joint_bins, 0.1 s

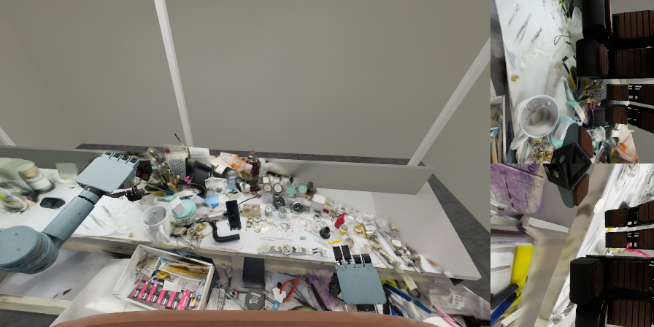R joints 114 -75 -42 31 -57 -111 -37, 383 -325 -9, 51 -28 -81, -76 29 -58, 40, tips -74 -73 108, -79 -122 115, -57 -135 114, -14 -82 62, 5 -92 52. L joints -160 -38 8 117 43 -59 78, 508 330 251, 25 3 -97, 96 11 25, 36, tips -73 78 104, -75 121 111, -53 135 111, -12 83 62, 8 92 53. Torso joints 247. Base. Camera 57 0 698, 78 1 -63, 1 -100 -1

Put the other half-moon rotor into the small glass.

128 127 128 127 129 129 129 72 128 128 128 128 128 128 128 128 128 128 128 128 128 128 128 128 128 128 128 128 128 128 63 128 128 128 128 128 128 128 128 128 128 128 128 128 128 128 128 128 128 128
